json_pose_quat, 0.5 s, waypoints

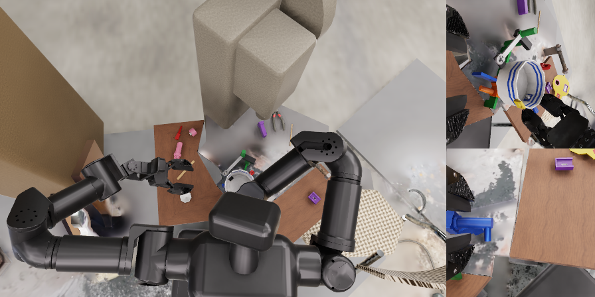R 214 -59 125, 30 -30 -91, -67 61 -42, 29. L 279 181 182, 8 -82 -57, -100 -9 0, 54. Camera 20 58 1302, 32 1 -95, 6 -100 1
{"right": {"position": [0.214, -0.059, 0.125], "rotation": [0.077, -0.394, 0.893, -0.204], "gripper": 0.029}, "left": {"position": [0.279, 0.181, 0.182], "rotation": [0.312, 0.655, -0.597, 0.343], "gripper": 0.054}}

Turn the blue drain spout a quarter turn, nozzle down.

{"right": {"position": [0.205, -0.061, 0.156], "rotation": [0.063, -0.396, 0.901, -0.167], "gripper": 0.030}, "left": {"rotation": [0.311, 0.655, -0.597, 0.343], "gripper": 0.055}}
